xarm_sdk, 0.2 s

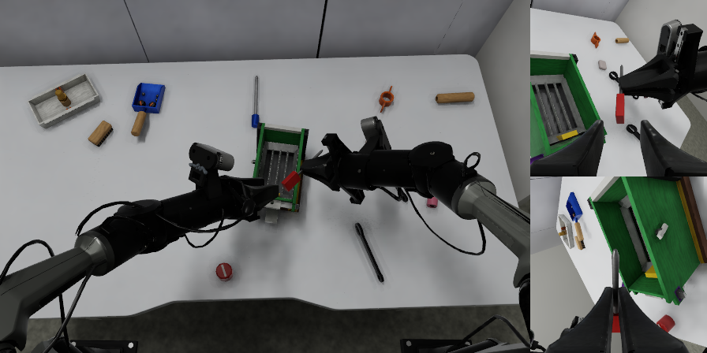R 326 -75 165, 35 73 -59, -43 -43 -79, 4. L 278 7 187, 42 -80 -42, -55 -60 59, 33. Camera 9 2 853, 40 0 -92, -1 -100 -1
right.set_servo_cartesian([326.2, -75.5, 164.6, -126.5, 9.6, -32.3])
right.set_gripper_position(36)
left.set_servo_cartesian([278.1, 6.6, 187.5, 125.7, -43.8, 1.2])
left.set_gripper_position(281)

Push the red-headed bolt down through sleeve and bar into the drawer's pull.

right.set_servo_cartesian([331.0, -74.5, 179.3, -124.5, 8.3, -32.0])
right.set_gripper_position(0)
left.set_servo_cartesian([279.0, 6.6, 190.0, 125.3, -44.0, 1.5])
